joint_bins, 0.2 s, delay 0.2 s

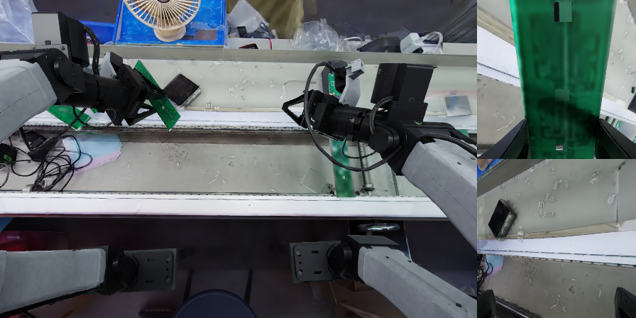R joints -4 71 35 -16 -37 20, 304 -151 232, 55 57 -62, 4 -75 -66, 83. L joints 4 92 59 -36 33 -37, 349 161 217, 33 -52 -78, 45 -65 62, 45. Camera 57 5 682, 31 -4 -95, -4 -100 3

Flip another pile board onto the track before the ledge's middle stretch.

135 143 127 168 109 161 217 124 118 104 171 148 104 105
